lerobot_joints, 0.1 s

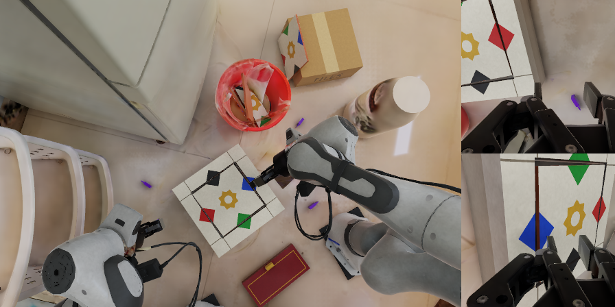R joints 12 -15 3 -160 65 131 -40, 331 -84 159, -6 68 -73, -7 73 68, 30. L joints -3 -28 2 -150 -15 119 15, 370 241 257, -4 -24 -97, 13 96 -25, 48. Camera 373 42 1100, 8 -11 -99, -49 -87 5
{"right_j1.pos": 12.2, "right_j2.pos": -14.9, "right_j3.pos": 3.5, "right_j4.pos": -159.9, "right_j5.pos": 64.9, "right_j6.pos": 131.5, "right_j7.pos": -40.3, "right_grip.pos": 34, "left_j1.pos": -3.3, "left_j2.pos": -28.4, "left_j3.pos": 1.6, "left_j4.pos": -150.1, "left_j5.pos": -15.2, "left_j6.pos": 118.7, "left_j7.pos": 14.7, "left_grip.pos": 55}

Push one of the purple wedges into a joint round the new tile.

{"right_j1.pos": 11.9, "right_j2.pos": -16.2, "right_j3.pos": 3.2, "right_j4.pos": -160.5, "right_j5.pos": 63.8, "right_j6.pos": 130.5, "right_j7.pos": -39.4, "right_grip.pos": 34, "left_j1.pos": -3.3, "left_j2.pos": -28.4, "left_j3.pos": 1.6, "left_j4.pos": -150.1, "left_j5.pos": -15.2, "left_j6.pos": 118.7, "left_j7.pos": 14.7, "left_grip.pos": 55}
